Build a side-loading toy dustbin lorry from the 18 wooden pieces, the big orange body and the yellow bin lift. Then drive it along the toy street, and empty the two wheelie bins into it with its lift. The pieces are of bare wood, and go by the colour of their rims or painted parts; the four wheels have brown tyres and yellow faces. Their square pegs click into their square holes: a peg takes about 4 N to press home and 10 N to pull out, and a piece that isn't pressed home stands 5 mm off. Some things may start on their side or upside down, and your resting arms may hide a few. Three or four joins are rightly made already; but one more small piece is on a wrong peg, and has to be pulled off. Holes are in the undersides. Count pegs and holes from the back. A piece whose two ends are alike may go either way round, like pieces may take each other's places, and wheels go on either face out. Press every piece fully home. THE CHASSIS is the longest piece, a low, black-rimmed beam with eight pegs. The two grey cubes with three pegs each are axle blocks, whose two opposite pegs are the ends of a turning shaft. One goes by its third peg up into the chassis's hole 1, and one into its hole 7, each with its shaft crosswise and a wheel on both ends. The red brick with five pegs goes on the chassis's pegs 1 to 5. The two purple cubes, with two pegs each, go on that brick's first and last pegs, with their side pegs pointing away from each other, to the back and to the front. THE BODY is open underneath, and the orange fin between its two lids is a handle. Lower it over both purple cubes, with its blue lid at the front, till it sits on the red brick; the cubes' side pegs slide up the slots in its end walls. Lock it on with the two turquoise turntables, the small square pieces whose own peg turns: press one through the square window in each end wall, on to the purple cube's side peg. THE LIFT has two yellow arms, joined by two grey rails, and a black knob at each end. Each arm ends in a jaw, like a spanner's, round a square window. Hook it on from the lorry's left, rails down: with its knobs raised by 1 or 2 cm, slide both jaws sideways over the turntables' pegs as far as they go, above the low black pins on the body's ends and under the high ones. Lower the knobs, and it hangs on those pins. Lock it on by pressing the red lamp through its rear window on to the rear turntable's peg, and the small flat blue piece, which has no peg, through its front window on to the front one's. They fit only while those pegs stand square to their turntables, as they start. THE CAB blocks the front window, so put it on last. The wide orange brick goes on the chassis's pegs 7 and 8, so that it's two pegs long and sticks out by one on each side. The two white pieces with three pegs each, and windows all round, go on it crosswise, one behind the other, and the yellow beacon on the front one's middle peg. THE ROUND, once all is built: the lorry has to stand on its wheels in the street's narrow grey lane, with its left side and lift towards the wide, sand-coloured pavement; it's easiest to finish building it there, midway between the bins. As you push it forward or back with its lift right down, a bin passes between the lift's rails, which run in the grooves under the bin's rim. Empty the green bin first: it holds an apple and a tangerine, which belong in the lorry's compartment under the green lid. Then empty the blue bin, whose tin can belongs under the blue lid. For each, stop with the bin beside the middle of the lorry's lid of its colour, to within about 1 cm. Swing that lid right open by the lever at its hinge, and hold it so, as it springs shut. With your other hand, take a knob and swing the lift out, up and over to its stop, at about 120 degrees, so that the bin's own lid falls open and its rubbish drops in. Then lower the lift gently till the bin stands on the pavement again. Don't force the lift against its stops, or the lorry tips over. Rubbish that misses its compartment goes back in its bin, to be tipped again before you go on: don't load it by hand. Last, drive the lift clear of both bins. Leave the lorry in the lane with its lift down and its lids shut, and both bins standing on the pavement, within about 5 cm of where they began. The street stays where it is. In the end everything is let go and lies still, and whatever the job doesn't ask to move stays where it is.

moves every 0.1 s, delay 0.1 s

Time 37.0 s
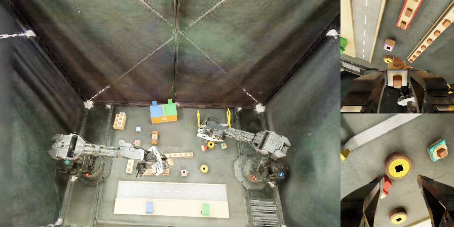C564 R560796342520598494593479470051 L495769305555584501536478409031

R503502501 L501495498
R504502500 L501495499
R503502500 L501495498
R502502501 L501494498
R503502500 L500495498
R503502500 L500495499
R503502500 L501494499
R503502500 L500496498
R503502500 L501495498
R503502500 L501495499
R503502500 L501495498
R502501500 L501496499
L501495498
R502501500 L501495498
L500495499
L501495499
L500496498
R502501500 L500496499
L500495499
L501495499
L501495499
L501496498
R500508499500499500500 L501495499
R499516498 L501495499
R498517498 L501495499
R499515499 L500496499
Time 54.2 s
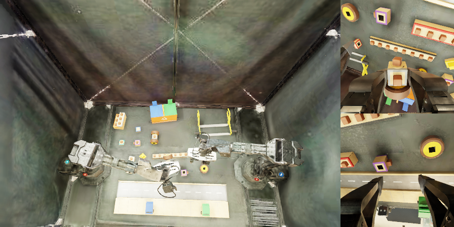C564 R534780306489598486599510488054 L495770307519588544593469521031

R521516497509499481500 L502500499506483493490
R522516497508499481500 L501499500506482492490
R521519497507500483500 L501500498506484492490
R516518498506500487500 L502499499506486492490
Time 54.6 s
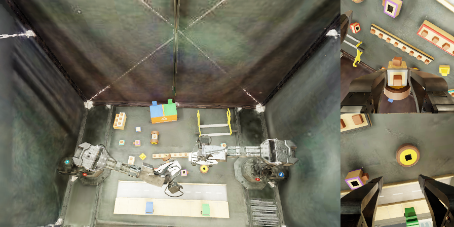C564 R543787305511599495599488488054 L495770308516583554582459540031

R511515498505499491500 L502499499505490493490
R509515499503499494500 L502499499505492493490
R506515499501499496500 L501499500505492494490
R503514499 L502499499504493494490
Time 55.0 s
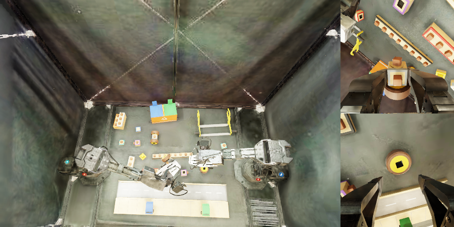C564 R545792305520598498597480488054 L495770308515579560572450548031

R503514500 L502498499504494495490
R502509500 L502498499503496496490
R502506499 L501499499505493493490
R502503500 L502498499506489489490
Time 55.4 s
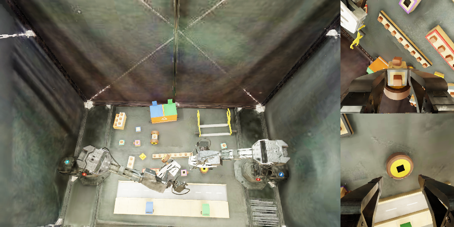C564 R545795305520598498597480488054 L496770308514576563564444553031

R503503499 L501498500507486487490
R503502499 L502498499508486487490
R502502500 L501499501508487486490
R502502500 L500500502508488486490
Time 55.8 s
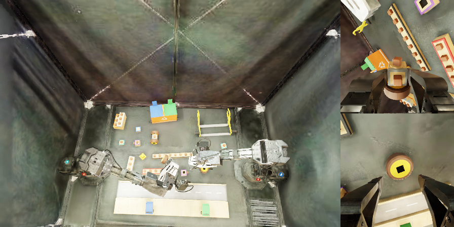C564 R546795305520598498597480488054 L496770308513569571543431558031

L500500500508489485490
L499501501509489485490
R503502499 L499501501509489485490
R501501499 L499501501509489485490
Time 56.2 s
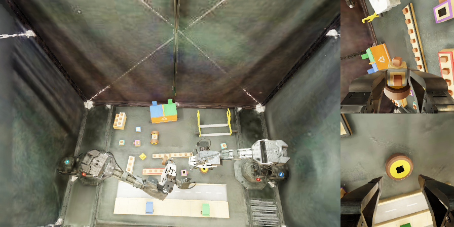C564 R546795305520598498597480488054 L496770309514561578518421558031

L498501502509490485490
L499499501508491484490
L498500500508492483490
L499499501508493482490
